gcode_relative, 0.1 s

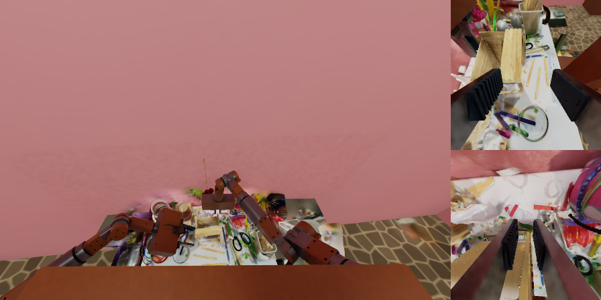R 464 36 80, 11 6 -99, 5 -100 -6, 18. L 310 145 152, 5 -74 -67, -100 -6 0, 57. Base. Camera 55 1 879, 75 -1 -66, -1 -100 1

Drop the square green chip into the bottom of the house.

T1 G91 G1 X-1.1 Y-1.4 Z-6.0 A0.0 B0.9 C0.3 S17.3
T2 G91 G1 X2.0 Y-3.9 Z1.3 A-0.1 B0.1 C-0.1 S55.8
